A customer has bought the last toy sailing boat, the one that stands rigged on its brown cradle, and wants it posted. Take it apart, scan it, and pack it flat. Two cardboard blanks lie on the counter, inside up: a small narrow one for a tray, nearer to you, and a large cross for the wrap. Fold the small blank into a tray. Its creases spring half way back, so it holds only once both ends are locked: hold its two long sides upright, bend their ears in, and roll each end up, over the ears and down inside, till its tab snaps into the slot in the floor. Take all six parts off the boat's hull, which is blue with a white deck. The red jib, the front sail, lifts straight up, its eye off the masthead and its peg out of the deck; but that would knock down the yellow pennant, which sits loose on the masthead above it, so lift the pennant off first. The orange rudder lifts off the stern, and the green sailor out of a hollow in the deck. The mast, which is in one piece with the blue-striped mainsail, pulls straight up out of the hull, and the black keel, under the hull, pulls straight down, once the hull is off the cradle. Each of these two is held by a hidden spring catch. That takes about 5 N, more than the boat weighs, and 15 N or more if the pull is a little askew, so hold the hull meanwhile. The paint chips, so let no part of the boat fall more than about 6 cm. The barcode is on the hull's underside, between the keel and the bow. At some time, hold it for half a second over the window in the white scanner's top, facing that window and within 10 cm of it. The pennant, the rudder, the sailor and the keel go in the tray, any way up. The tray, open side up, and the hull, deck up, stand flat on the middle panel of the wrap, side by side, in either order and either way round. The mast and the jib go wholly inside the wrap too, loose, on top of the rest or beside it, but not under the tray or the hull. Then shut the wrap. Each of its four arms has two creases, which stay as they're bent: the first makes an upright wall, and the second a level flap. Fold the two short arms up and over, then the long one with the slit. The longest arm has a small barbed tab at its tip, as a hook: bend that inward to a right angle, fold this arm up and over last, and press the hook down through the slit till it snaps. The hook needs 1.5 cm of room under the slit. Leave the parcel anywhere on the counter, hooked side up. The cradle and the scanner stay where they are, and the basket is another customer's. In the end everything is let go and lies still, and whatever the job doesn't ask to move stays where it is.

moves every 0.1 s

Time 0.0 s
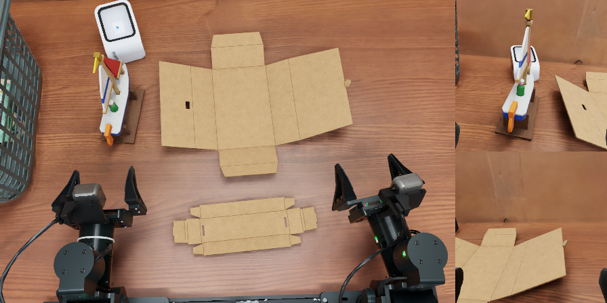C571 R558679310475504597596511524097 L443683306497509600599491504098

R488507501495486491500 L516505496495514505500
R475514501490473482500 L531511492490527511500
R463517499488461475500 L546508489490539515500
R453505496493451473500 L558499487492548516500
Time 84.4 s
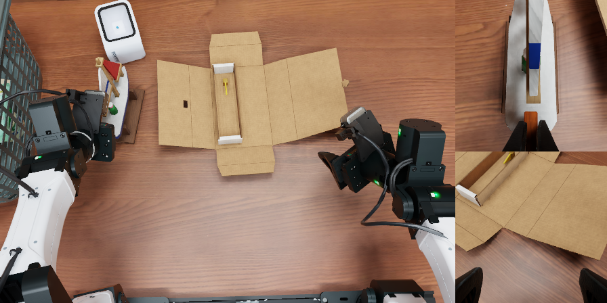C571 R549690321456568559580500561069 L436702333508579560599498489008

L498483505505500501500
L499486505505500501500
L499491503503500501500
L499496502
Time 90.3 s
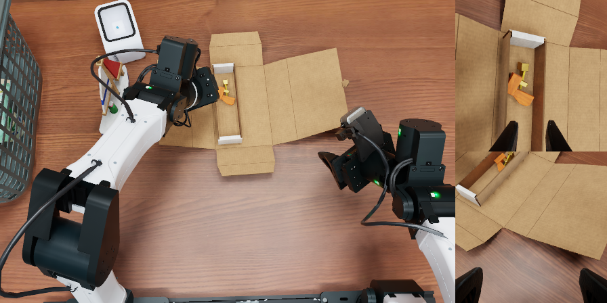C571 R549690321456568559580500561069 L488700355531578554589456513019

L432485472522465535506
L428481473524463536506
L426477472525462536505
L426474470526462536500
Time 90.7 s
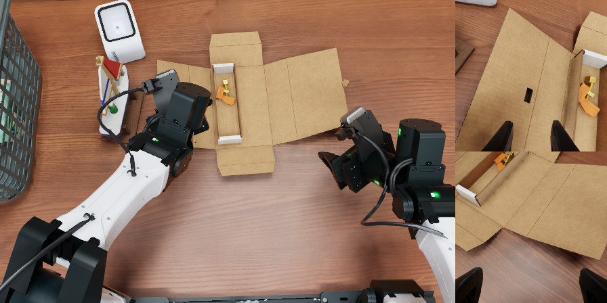C571 R549690321456568559580500561069 L472699344487568572593482533026

L428478476523462533500
L431481481520462529500
L438489493515464521500
L444499502510465515500
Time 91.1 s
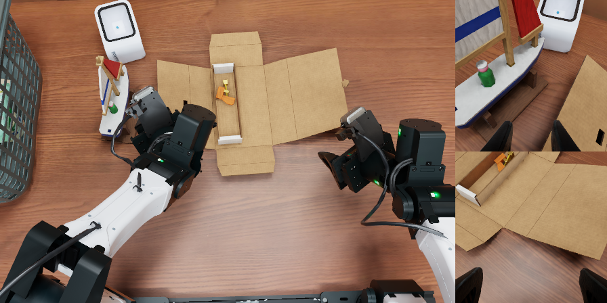C571 R549690321456568559580500561069 L456698340450549571581499558027

L453506508506469510500
L460500514508472506500
L471490514511478503500
L477489511510483502500
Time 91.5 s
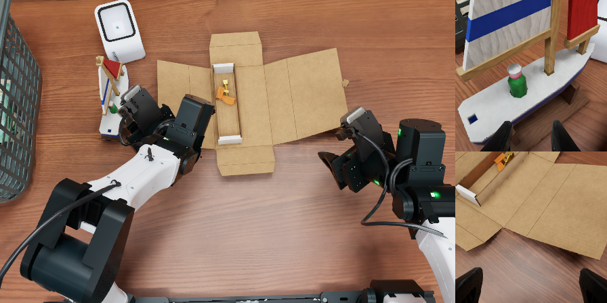C571 R549690321456568559580500561069 L447703342433546558567504574027

L483487507509488502500
L486487505508491503500
L488487504506493503500
L489488504505494503500
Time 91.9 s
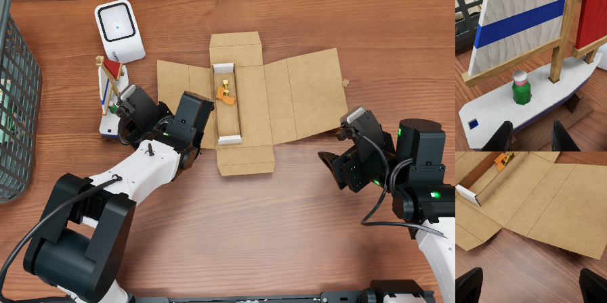C571 R549690321456568559580500561069 L446703343431545556563501577027

L490488504505495503500
L490488504504495504500
L491490503504496503500
L495493502503497502500
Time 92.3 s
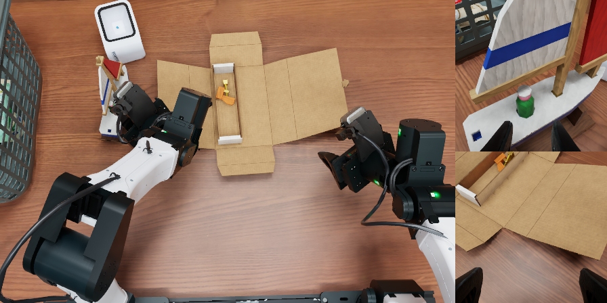C571 R549690321456568559580500561069 L444701343428542555560500580027

L497497500
hold
hold
hold
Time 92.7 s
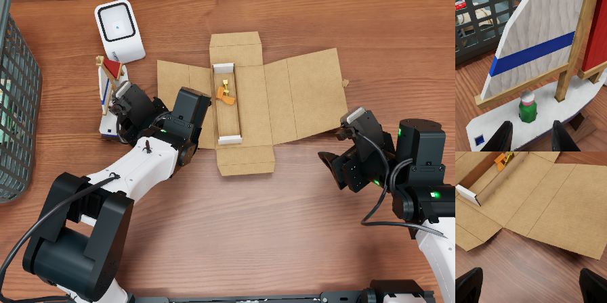C571 R549690321456568559580500561069 L443700343427541554560500580027

hold
L494505503
L487509506
L484513505497500501500
L485519501492502502500
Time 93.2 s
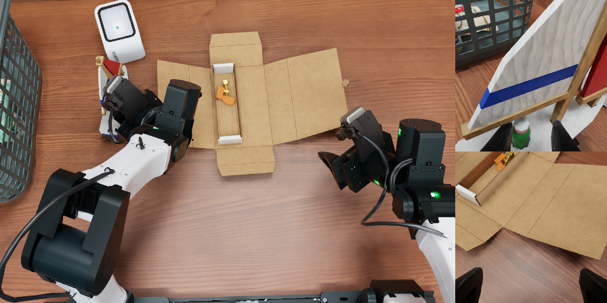C571 R549690321456568559580500561069 L440698347426538555557492582027

L489522500491503502500
L490521500491504501500
L494519498492504501500
L498516495492504501500
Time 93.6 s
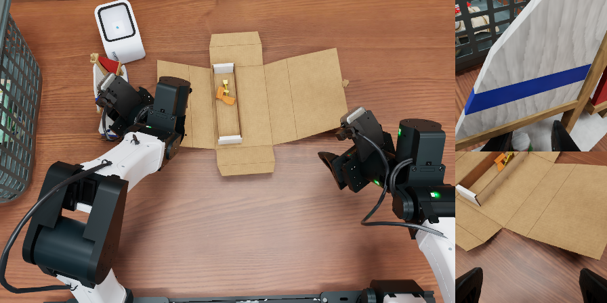C571 R549690321456568559580500561069 L436701349425538554556494583027

L501515494492504501500
L502514494493504500500
L502514493494504500500
L501513493494504500500
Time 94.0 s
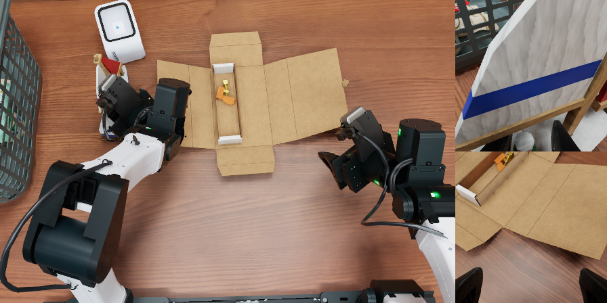C571 R549690321456568559580500561069 L436703349425539554558497582027

L501510495495503500500
L501505498497502500500
L501502500
hold
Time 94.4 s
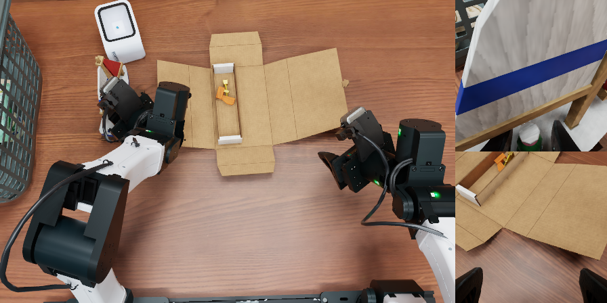C571 R549690321456568559580500561069 L436704348427541554559500580027

hold
hold
hold
L500500499501500500483
L500500499501500500483
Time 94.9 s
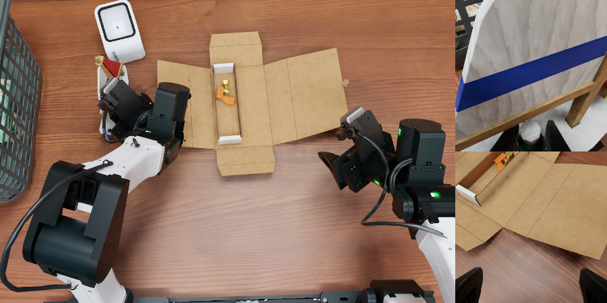C571 R549690321456568559580500561069 L436705348427541554559500580017

L500499500500500500491
L500499500500499500495
L500498500500499500495
L500498500500500500495
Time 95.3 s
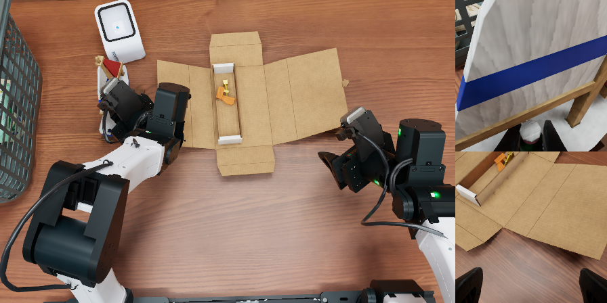C571 R549690321456568559580500561069 L436705348427541554559500580015

L500496500501500500505
L500493500
L500490500
L500488500
L500488501
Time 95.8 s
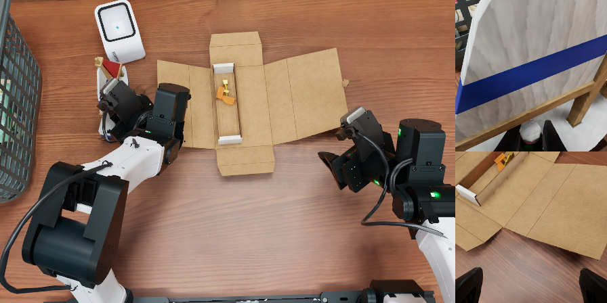C571 R549690321456568559580500561069 L436705347426541554559502580015

L501488503
L501488503
L501488503
L501488503
L501488503
